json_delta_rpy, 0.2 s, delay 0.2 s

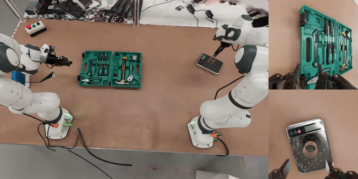R 560 -668 160, 1 0 -100, 72 -69 1, 74. L 395 494 141, 23 -69 -69, 1 -70 71, 39. Camera -257 -22 1172, 41 0 -91, 5 -100 2

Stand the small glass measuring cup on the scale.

{"right": {"position": {"x": -0.2, "y": -0.1, "z": -0.3}}}
